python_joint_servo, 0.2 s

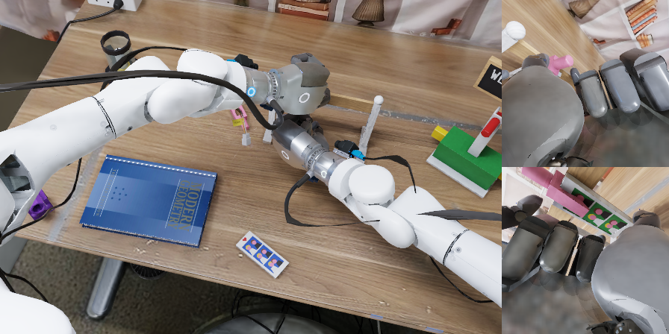R joints -13 -25 -77 -76 -135 1 2, 654 81 71, 97 -5 -23, -7 -100 -4, 49, tips -49 -134 237, -46 -193 236, -11 -138 135, 9 -142 131, 21 -151 119. L joints 3 53 67 -98 111 -23 17, 662 85 175, 86 7 -50, 13 -99 10, 39, tips -56 147 230, -54 194 229, -18 148 133, 0 151 127, 13 162 117. Camera 28 57 903, 51 11 -86, 20 -98 0
right.servo_j([-0.234, -0.433, -1.342, -1.328, -2.359, 0.010, 0.043])
right.gripper.move(0.049)
right.move_thumb(-0.049, -0.134, 0.237)
right.move_index(-0.046, -0.193, 0.236)
right.move_middle(-0.011, -0.138, 0.135)
right.move_ring(0.009, -0.142, 0.131)
right.move_little(0.021, -0.151, 0.119)
left.servo_j([0.050, 0.928, 1.164, -1.707, 1.931, -0.401, 0.301])
left.gripper.move(0.039)
left.move_thumb(-0.056, 0.147, 0.230)
left.move_index(-0.054, 0.194, 0.229)
left.move_middle(-0.018, 0.148, 0.133)
left.move_ring(0.000, 0.151, 0.127)
left.move_little(0.013, 0.162, 0.117)

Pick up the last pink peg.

right.servo_j([-0.265, -0.503, -1.339, -1.476, -2.323, 0.033, 0.092])
right.gripper.move(0.052)
left.servo_j([0.052, 0.987, 1.135, -1.808, 1.843, -0.458, 0.254])
left.gripper.move(0.041)
